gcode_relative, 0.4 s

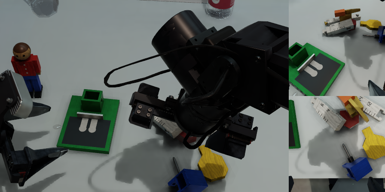R 304 -57 129, 30 18 -94, -15 -96 -23, 87. L 318 148 95, 46 -78 -42, -86 -51 0, 88. Camera -31 -29 623, 63 5 -77, 7 -100 0

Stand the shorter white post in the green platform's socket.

T1 G91 G1 X25.9 Y6.2 Z-4.6 A-10.1 B-2.4 C19.2 S44.2
T2 G91 G1 X-0.1 Y-0.1 Z0.5
